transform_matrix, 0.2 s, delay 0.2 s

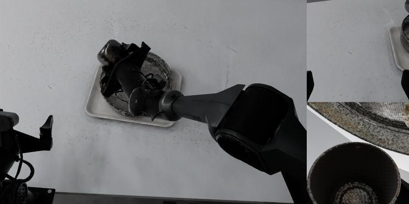R 377 132 121, 79 49 -37, -61 61 -51, 75. L 172 306 144, 90 4 -44, -1 -100 -9, 105. Camera -97 -5 726, 50 4 -87, 9 -100 0
right matrix: 0.020 -0.610 0.792 0.377 -0.626 0.610 0.485 0.132 -0.779 -0.506 -0.369 0.121; gripper: 0.075
left matrix: 0.436 -0.005 0.900 0.172 -0.085 -0.996 0.035 0.306 0.896 -0.092 -0.435 0.144; gripper: 0.105

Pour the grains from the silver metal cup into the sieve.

right matrix: 0.136 -0.589 0.797 0.383 -0.749 0.466 0.472 0.106 -0.649 -0.661 -0.378 0.125; gripper: 0.068
